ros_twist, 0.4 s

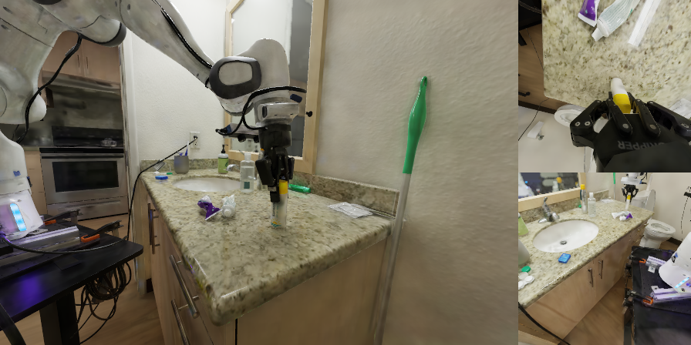R 252 -670 78, -4 -14 -99, 97 -23 0, 37. Camera -183 -800 200, 91 38 -15, 39 -92 3

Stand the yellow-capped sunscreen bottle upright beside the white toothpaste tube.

twist: {linear: {x: 0.020, y: 0.017, z: 0.092}, angular: {x: 0.00, y: 0.00, z: 0.00}}
gripper: {position: 0.000}
